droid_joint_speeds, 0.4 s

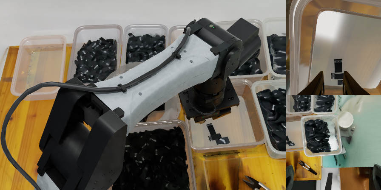R joints -12 77 98 -84 -7 -12, 276 -303 299, 46 3 -89, 3 -100 -1, 98. L joints -43 137 123 -73 0 -60, 347 -63 51, 4 -4 -100, 29 -96 5, 25. Camera -3 -1 703, 52 10 -85, 6 -100 -8

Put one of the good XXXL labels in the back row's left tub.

[0.00, 0.00, 0.00, 0.00, 0.00, 0.00, 0.00, -0.01, 0.02, 0.00, 0.01, 0.00, 0.00, 0.73]
